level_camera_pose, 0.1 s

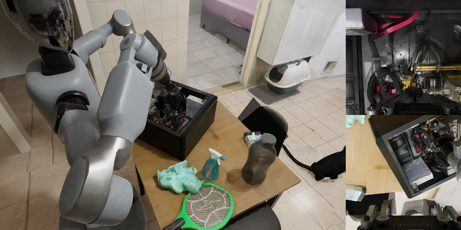R 6 477 691, 32 77 56, -58 -31 76, 47. L -66 878 969, -2 100 0, -83 -1 56, 0. Camera 973, 0 66 75, 100 0 0
R501619423532577556442469576047 L484720492498600500417499556000

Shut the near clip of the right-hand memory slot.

R502619423532577556443469576047 L491707501500600500416500555000
